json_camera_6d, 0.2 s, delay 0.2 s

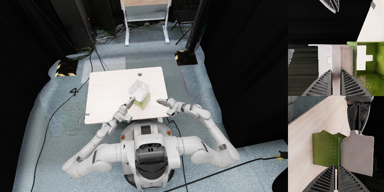R 118 42 1273, -72 -20 66, -40 -67 -63, 4. L -85 23 1288, 56 -70 45, 0 54 84, 19. Camera 1300, -2 -50 -86
{"right": {"position": [0.118, 0.042, 1.273], "rotation": [-0.568, 0.719, -0.400, -0.396, -0.665, -0.632], "gripper": 0.004}, "left": {"position": [-0.085, 0.023, 1.288], "rotation": [0.828, 0.471, -0.305, 0.002, 0.540, 0.841], "gripper": 0.019}}

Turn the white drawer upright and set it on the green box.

{"right": {"position": [0.118, 0.042, 1.273], "rotation": [-0.569, 0.718, -0.401, -0.397, -0.666, -0.631], "gripper": 0.006}, "left": {"position": [-0.083, 0.024, 1.288], "rotation": [0.823, 0.474, -0.313, 0.010, 0.539, 0.842], "gripper": 0.037}}
